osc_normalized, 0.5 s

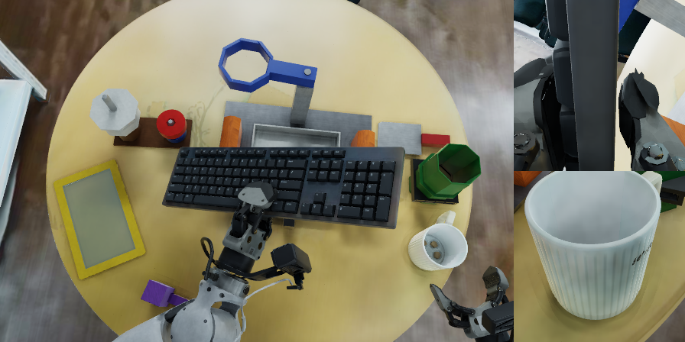R 343 -359 97, 90 42 -14, 42 -91 0, 116. L 408 33 239, 96 -26 7, -6 -48 -87, 22. Camera 221 22 918, 31 5 -95, 16 -99 0

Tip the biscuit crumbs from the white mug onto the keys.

[0.000, 0.000, 0.000, 0.000, 0.000, 0.000, -0.95, 0.282, -0.101, -0.278, 0.301, -0.037, 0.056, 1.00]
